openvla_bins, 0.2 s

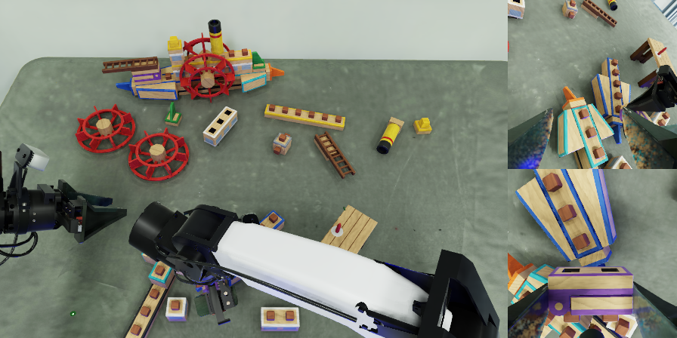R -74 165 648, -4 33 94, 30 90 -31, 63. L -222 61 617, 76 2 64, 63 22 -75, 57. Camera 708, 0 -58 -81

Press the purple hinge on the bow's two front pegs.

124 112 132 140 119 151 67 137 129 121 111 137 124 167
